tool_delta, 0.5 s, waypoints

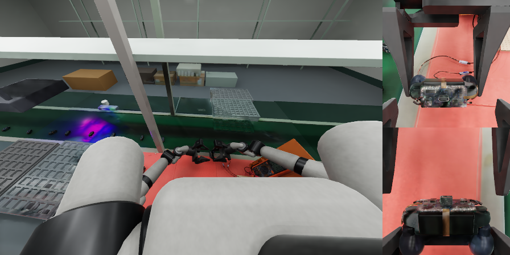R 142 613 343, -72 70 0, 0 -1 100, 64. L 99 593 341, 95 33 -1, -1 0 -100, 73. Base. Camera 694, 0 72 69, 100 0 0

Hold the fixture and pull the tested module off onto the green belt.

R500500500500500500459 L500500513500500500501
